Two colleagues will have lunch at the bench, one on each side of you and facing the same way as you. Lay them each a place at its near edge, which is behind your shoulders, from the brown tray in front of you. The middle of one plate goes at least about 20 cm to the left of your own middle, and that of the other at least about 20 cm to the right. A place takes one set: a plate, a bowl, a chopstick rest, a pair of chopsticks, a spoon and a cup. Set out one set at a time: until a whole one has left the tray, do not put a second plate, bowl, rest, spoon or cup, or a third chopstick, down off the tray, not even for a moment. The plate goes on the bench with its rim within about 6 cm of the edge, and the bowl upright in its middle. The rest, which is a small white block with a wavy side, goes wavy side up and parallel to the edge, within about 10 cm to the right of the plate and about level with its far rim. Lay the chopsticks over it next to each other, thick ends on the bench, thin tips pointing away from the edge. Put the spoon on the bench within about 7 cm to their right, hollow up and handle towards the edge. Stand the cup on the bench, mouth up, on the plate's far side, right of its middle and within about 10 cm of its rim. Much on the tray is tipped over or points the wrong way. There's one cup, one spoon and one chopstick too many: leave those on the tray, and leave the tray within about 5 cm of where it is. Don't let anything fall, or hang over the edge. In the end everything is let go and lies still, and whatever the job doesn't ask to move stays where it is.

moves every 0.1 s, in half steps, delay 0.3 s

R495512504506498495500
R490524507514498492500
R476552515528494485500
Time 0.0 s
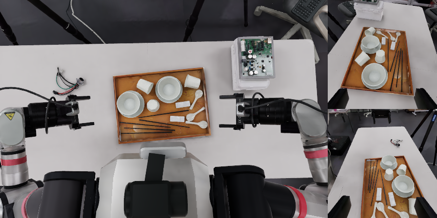C587 R547690259410544502503503600088e611651195 L428703260581557512519493402088e384670189

R465578523540488476500
R455600527547482469484
R451614531552480463484
R448620530551476461474
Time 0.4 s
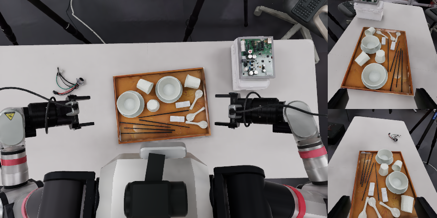C587 R544699261415552506500487599088e610654196 L428703260581557512519493402088e384670189

R445622530550472459481
R446626531547470459473
R446630531543468457481
R451622528537470459473
